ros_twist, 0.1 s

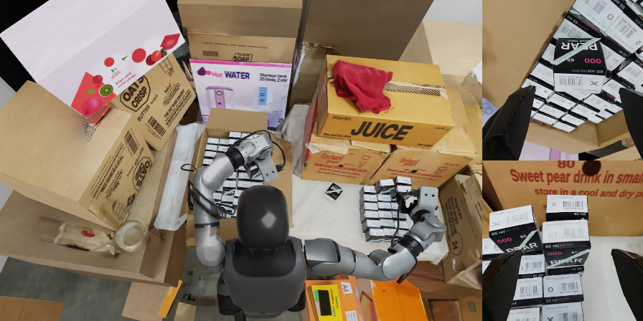R 221 -502 149, 81 -12 -57, -16 -99 -1, 68. L 327 14 187, 14 8 -99, -45 89 1, 66. Camera -139 45 1077, 47 2 -88, 1 -100 -2

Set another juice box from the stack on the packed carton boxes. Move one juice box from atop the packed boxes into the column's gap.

right_twist: {linear: {x: -0.001, y: 0.002, z: 0.004}, angular: {x: 0.00, y: 0.00, z: 0.00}}
right_gripper: {position: 0.068}
left_twist: {linear: {x: 0.000, y: 0.000, z: 0.000}, angular: {x: 0.00, y: 0.00, z: 0.00}}
left_gripper: {position: 0.066}
